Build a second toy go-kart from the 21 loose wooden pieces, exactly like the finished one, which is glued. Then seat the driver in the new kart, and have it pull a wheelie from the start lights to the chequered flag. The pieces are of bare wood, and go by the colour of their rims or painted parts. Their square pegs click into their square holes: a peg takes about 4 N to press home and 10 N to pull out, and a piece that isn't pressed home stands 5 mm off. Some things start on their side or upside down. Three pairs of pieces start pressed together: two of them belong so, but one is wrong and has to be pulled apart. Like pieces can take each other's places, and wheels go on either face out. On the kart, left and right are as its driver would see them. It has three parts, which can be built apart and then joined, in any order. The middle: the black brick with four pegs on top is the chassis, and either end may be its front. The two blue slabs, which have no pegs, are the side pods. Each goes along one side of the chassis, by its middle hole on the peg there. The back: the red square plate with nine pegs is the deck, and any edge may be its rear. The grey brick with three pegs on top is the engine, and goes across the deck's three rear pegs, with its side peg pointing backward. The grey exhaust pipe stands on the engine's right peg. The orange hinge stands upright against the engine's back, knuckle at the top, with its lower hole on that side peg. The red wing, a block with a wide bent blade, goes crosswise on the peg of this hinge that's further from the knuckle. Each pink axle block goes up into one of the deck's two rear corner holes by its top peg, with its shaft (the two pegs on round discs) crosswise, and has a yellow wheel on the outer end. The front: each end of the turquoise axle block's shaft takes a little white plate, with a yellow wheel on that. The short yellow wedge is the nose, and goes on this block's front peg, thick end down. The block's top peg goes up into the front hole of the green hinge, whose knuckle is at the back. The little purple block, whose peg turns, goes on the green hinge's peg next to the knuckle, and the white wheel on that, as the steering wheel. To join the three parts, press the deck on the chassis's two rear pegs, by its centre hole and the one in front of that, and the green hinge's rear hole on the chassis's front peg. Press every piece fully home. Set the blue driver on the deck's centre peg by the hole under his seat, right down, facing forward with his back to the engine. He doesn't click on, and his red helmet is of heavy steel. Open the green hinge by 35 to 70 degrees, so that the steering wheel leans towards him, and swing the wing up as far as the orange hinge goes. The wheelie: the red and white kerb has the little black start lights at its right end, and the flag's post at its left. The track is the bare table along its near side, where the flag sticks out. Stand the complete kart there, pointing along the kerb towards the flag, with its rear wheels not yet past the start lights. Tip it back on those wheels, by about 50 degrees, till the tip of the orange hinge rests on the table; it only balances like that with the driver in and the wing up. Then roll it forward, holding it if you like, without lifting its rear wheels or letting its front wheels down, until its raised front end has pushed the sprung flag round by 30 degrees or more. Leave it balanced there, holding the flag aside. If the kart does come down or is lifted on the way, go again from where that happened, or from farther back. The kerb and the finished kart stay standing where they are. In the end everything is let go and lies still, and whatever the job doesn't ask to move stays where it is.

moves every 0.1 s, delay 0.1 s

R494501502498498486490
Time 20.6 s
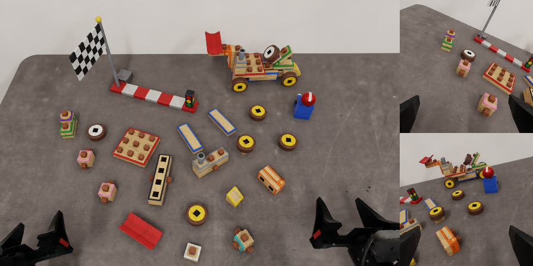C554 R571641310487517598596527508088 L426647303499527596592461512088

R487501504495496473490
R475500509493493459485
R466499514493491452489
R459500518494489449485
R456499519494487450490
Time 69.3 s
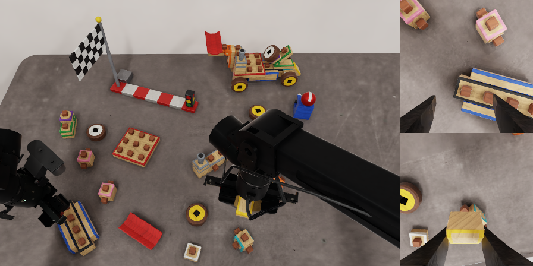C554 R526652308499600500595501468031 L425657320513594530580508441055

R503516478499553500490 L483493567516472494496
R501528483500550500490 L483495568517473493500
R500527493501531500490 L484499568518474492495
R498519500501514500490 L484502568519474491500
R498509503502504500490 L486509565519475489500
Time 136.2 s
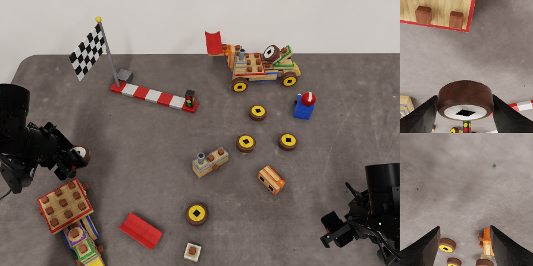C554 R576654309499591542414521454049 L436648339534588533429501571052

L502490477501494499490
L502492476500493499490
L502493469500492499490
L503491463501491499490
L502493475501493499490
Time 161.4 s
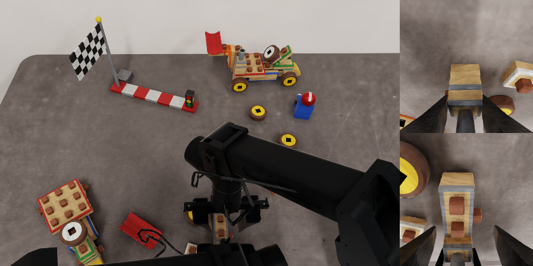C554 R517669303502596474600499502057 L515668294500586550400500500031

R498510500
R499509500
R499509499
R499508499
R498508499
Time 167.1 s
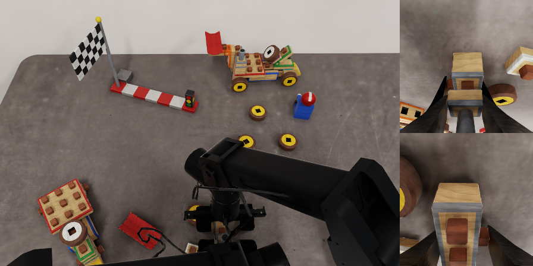C554 R517676302502597476600499502042 L516665296501583555400501500031

R501505500500500499490 L499496497497500501490
R500498499499500500490 L497492495494501502490
R500499499498500500519 L497494496496501502490
R500500499499500500519 L497496499
R500500499499500500513 L498498501
L499498502
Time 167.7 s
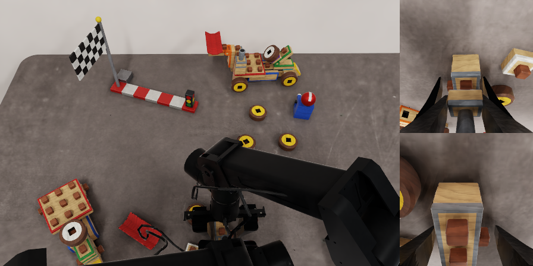C554 R517677302502597475600498502059 L516664294500586551400500500031

L499498502
L499498502
L499498501
hold
hold
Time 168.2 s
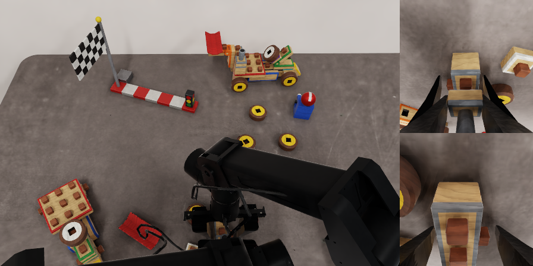C554 R517677302502597474600498502060 L516664295500586551400500500031

R501492502
R501484504
R501475506
R501470507
R507464513500506501500 L500491503
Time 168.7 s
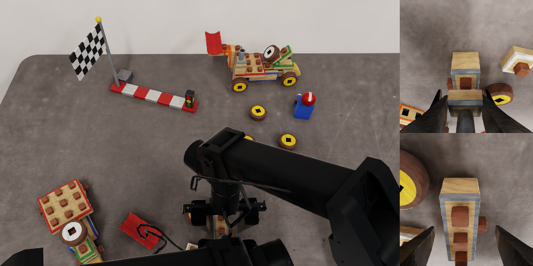C554 R516670304501597474600499501060 L516663295500586551400500500031

R514460519499513502500 L500482505
R528466528497522504507 L501478523
R539476534496527504507 L501480538
R545487537494528504511 L500499540
R545494538493528504508 L501518531
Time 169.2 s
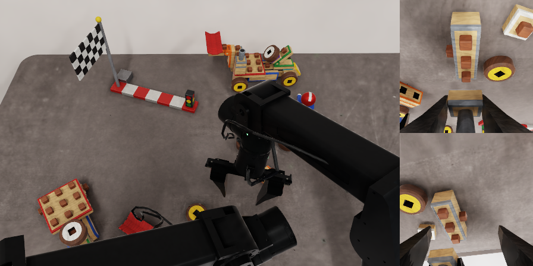C554 R528655318488596473596504472068 L515656305500586552400501498031

R544502536491528505511 L503523514
R545506536491528505508 L503519504
R539519532489530506500 L503511499
R534530528487531506500 L503506499
R516530514491520504500 L502503499
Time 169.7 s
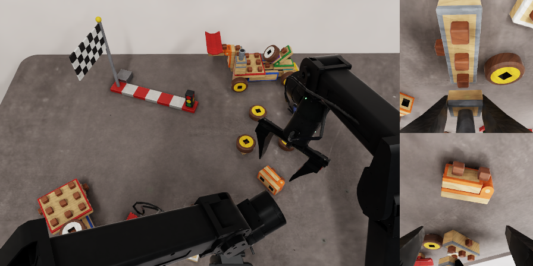C554 R549659337467590470571503430081 L515662311500586551400500500031

R501524503496509502500 L502502498
R493511499 L502503498
R495504500 L502503498
L501502499
hold
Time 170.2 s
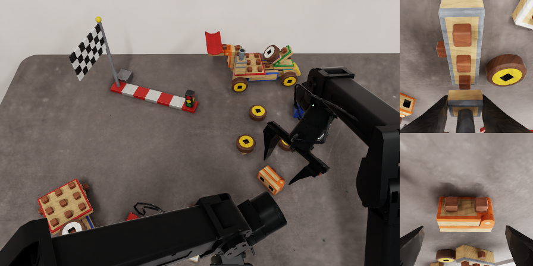C554 R551667339461587470561500421081 L515663311500586551400500500031

hold
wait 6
L500503500499499499490
L500506500
L500505501
L500504502
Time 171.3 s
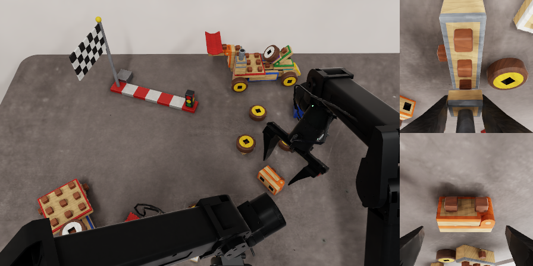C554 R550667339461587470561500421081 L516664310500587550400500500031

L500503502
L499502502
L499501502
hold
hold
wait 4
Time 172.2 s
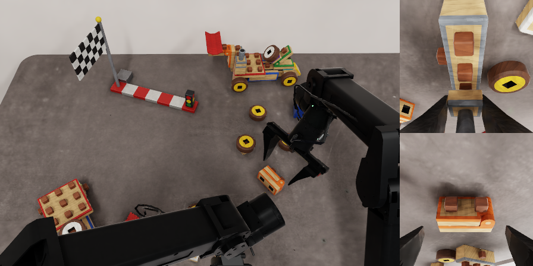C554 R550667339461587470561500421081 L516665311500587550400501500031

L499500500
hold
L499502500
L499504500
L500503500
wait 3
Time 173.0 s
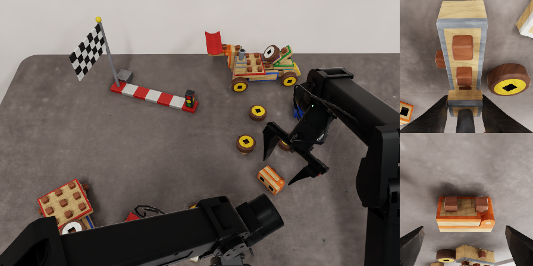C554 R550667339461587470561500421081 L515666311501587550400501500031

hold
L499503499499500500490
L499506499
L498508499
L499508498499500501490
L498510497498500502490
L498510497497500502490
L498508497
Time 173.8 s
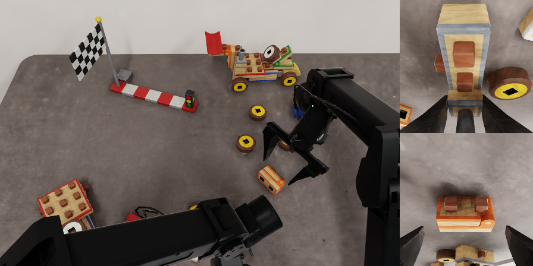C554 R550667339461587470561500421081 L515668311500587550400501499031

L498506497
L498506497
L498505497
L499505497
L499505497
L499505497
L499505497
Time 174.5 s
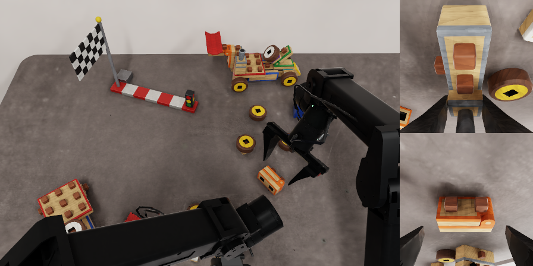C554 R550667339461587470561500421081 L515668311500587550400500499031

L499505497
L499505497
L499504497
L499505497
L499505497
L499502499499500500490
L500500500
L500500500500500500519
L500501500500500500519
L499499501501500500513
L500495502
L501494503
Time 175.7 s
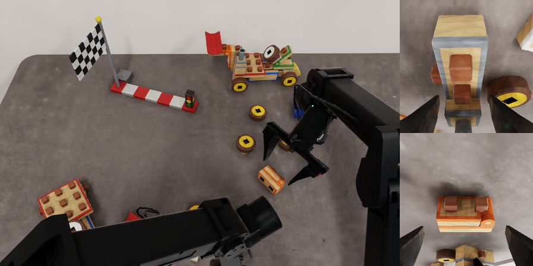C554 R550667339461587470561500421081 L515670310499588547400499499048

L502493503
L502494503
L501495502
L501496501
L501490497
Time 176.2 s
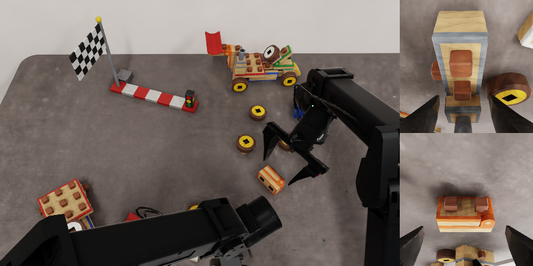C554 R550667339461587470561500421081 L515670311499587549400500499048

L500485492
L499477487
L498474485
L498473484496486493500
L497473485493472486500
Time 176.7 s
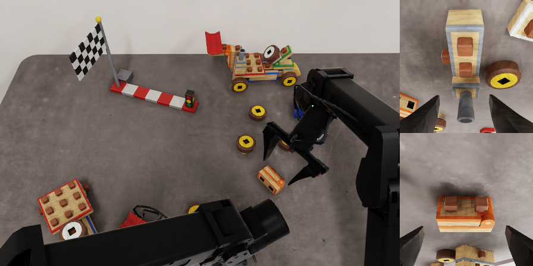C554 R550667339461587470561500421081 L516660306500587549400502497048

L497478488490459480500
L498483490489453478500
L498487493488449478496
L497491495488448479500
L497494496488447481493
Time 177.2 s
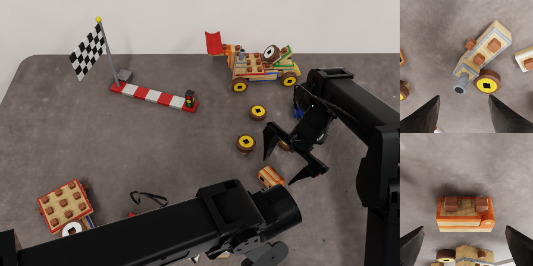C554 R550667339461587470561500421081 L516649303500592539428527436046

L498495497488447481495
L499497498488446483492
L499498499488445484494
L499501498488445486492
L500502499488445487495
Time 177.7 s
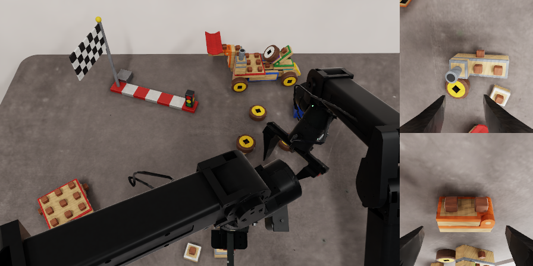C554 R550667339461587470561500421081 L515646303500597525508525404035

L500505500488444489500
L500508500489444490500
L500513500489444493500
L501516501489444494500
L500528502490443496500
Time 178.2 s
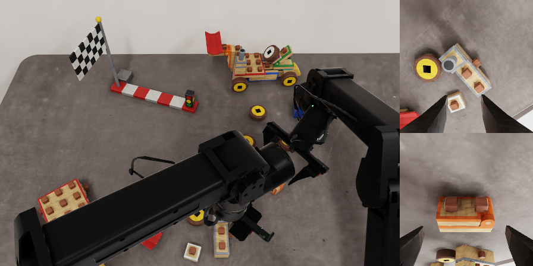C554 R550667339461587470561500421081 L516649303501600509583505444032

L500538502490443497500
L501536501494462498500
L501528501497481499500
L502514501500493499500
L501506502
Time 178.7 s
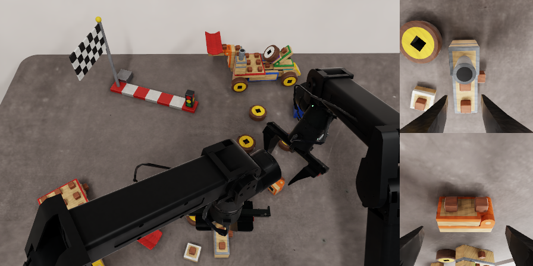C554 R550667339461587470561500421081 L515662302501600500600499500032

L500503502
L499503501
L499503501
L498503501
L498502501
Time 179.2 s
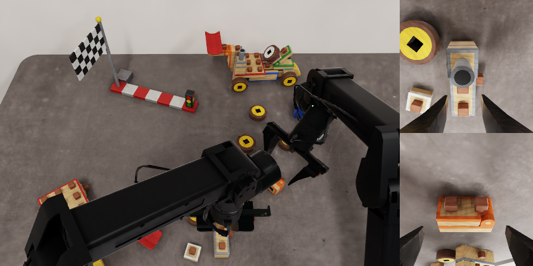C554 R550667339461587470561500421081 L516663303502600500600498501032

L499502501
hold
hold
hold
hold
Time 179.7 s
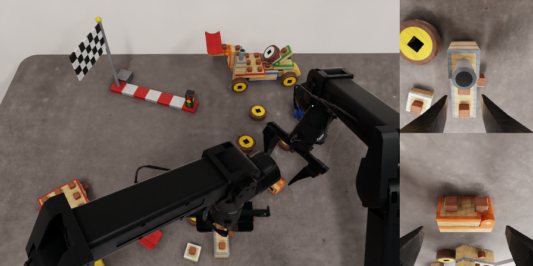C554 R550667339461587470561500421081 L516663303501600500600499502032

L499502501
L499505501500500501500
L499506500
L500506500
L500506500
L500505500
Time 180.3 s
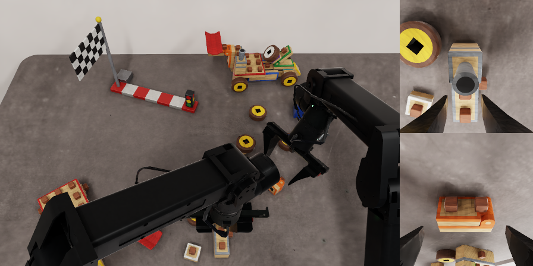C554 R550667339461587470561500421081 L515665303501600500600499502032

L500504500
hold
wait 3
L500501499
L500502499
L500505499
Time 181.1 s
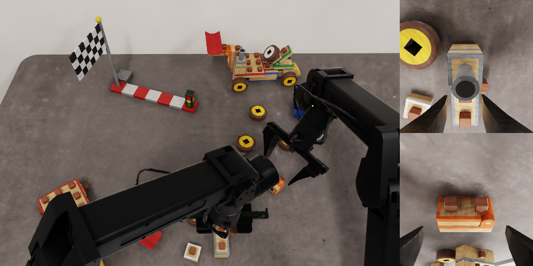C554 R550667339461587470561500421081 L515666303501600500600499502032

L500507499
L501506500
L501504500
L501503500
L501502500500501500489
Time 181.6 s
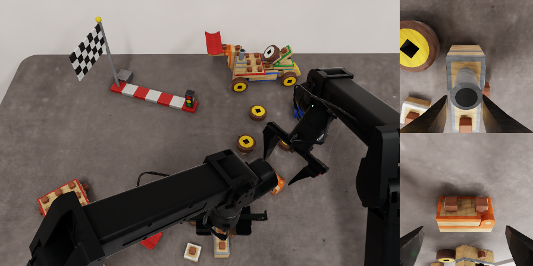C554 R550667339461587470561500421081 L515669303500600500600500502032

L501501500500501500489
L500500500500501500494
hold
hold
hold
L500500500500500500478
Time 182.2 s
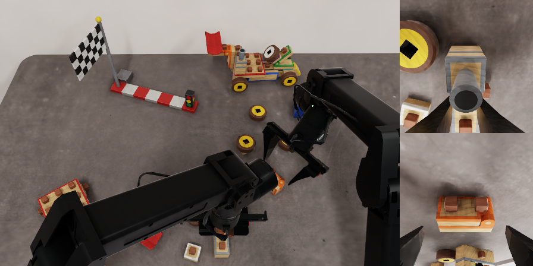C554 R550667339461587470561500421081 L515670303500600500600500502022

L500500500500500500478
L501500500500500500487
L501500500500500500487
L501500500500500500487
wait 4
L500491500
L500483500
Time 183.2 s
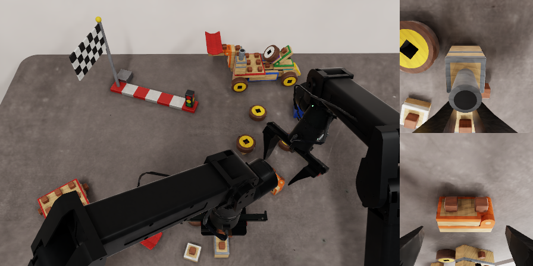C554 R550667339461587470561500421081 L515669303500600500600500502013

L492469501500490500490
L484460502499481500490
L465460508499469499490
L449466513499461499490
L440474515499459500490
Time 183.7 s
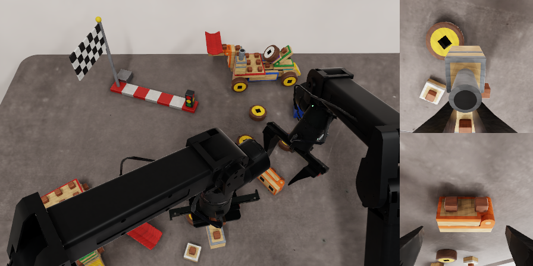C554 R550667339461587470561500421081 L508656305501600501596499527013

L440479514499461500490
L440483514499463500490
L440484514499463500490
L439486513499464500490
L439488512499465499490
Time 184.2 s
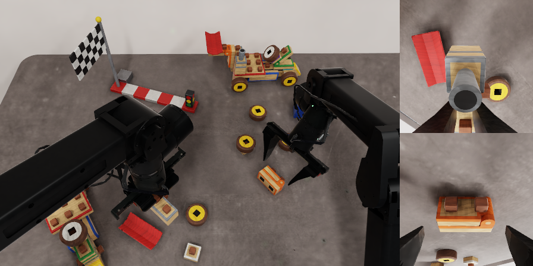C554 R550667339461587470561500421081 L481647312500600501567499574013

L439490512499465499490
L440491513499464499490
L440492512498464499490
L440494512498464499490
L440498511499462499490
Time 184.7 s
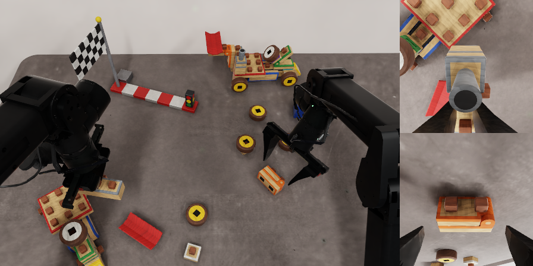C554 R550667339461587470561500421081 L448643321500600501509499600013

L440500512500461499490
L448511511500458499490
L456522510500456498490
L477523505500472498490
L493519501500488499490
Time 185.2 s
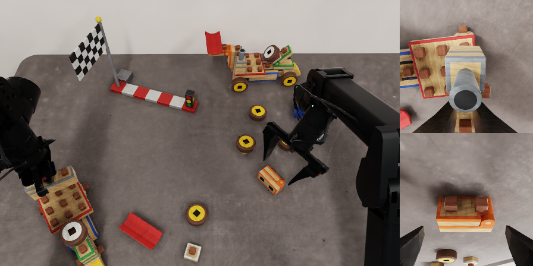C554 R550667339461587470561500421081 L423649326499600501449499586013

L503509499500497499490
L503503498
L502499497
L502499496
L502498497
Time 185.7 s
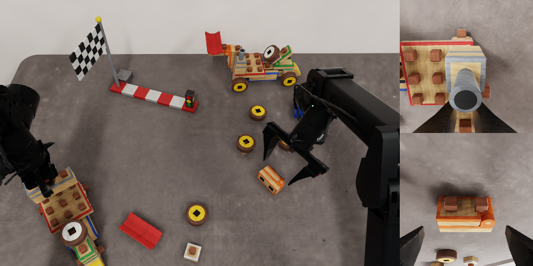C554 R550667339461587470561500421081 L422652327499600501443499582013

L502498497
L501499497
L501499498
hold
hold
hold
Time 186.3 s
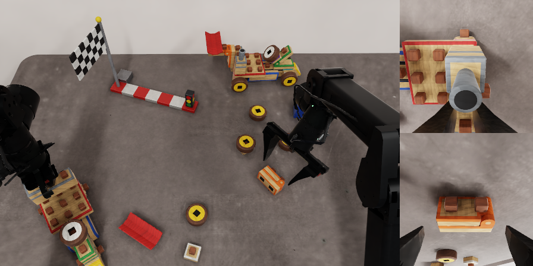C554 R550667339461587470561500421081 L422652326500600500443500582013

hold
L500503499
L500506499
L500506500
L500504501
L500502501
hold
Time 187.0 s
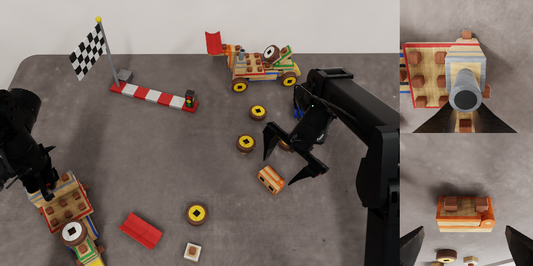C554 R550667339461587470561500421081 L422654325500600500443500582013

hold
hold
L500501502
L500501502
L500503501
L500506501
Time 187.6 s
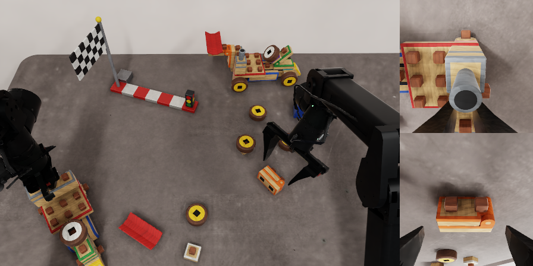C554 R550667339461587470561500421081 L422654326500600501443499582013

L500505501
L500503500
hold
hold
hold
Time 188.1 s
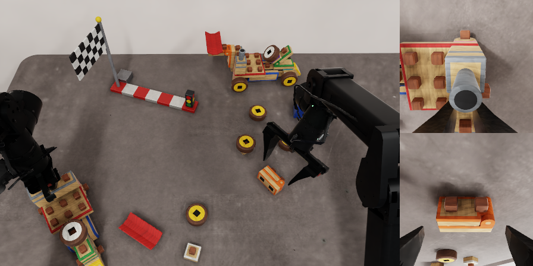C554 R550667339461587470561500421081 L422655326500600501443499582013

hold
L500505499
L500508498498500500490
L500508498
L500508498
L500510497
L500513496497500500490
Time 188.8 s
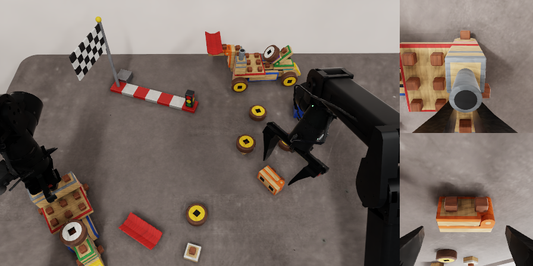C554 R550667339461587470561500421081 L422656326500600501443499582013

L500515496496500500490
L500514496496500500490
L500511496497500500490
L500510496497500500490
L500510496497500500490
